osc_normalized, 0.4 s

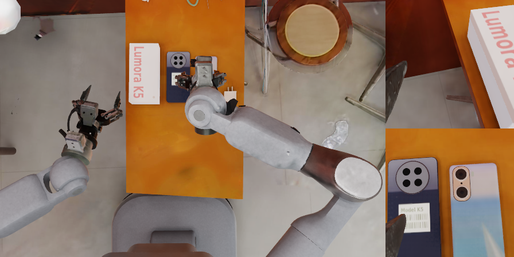R 573 -113 127, 47 3 -88, 5 -100 -1, 88. L 521 171 137, 85 -19 -49, -22 -98 0, 88. Camera 338 -90 1254, 6 0 -100, -1 -100 0

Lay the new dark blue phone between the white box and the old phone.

[0.003, -0.416, 0.384, 0.030, -0.299, 0.082, -1.00, 0.000, 0.000, 0.000, 0.000, 0.000, 0.000, -0.99]
